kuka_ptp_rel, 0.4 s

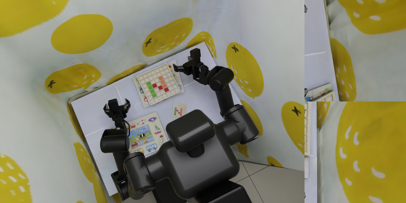R joints 3 -12 -10 -134 -44 74 -15, 460 -215 185, 78 23 -59, 12 -97 -21, 102. L joints 15 16 7 -151 35 77 16, 391 217 193, 79 -11 -61, -15 -99 0, 101. Camera 67 142 1410, 19 -9 -98, -42 -91 0

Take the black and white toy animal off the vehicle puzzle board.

R: PTP_REL {A1 0.24, A2 -1.91, A3 -1.11, A4 6.12, A5 -10.04, A6 -1.74, A7 -3.58}
R: GRIP(101.1)
L: PTP_REL {A1 10.40, A2 3.06, A3 -0.78, A4 -3.08, A5 3.47, A6 -6.69, A7 5.59}
L: GRIP(99.8)
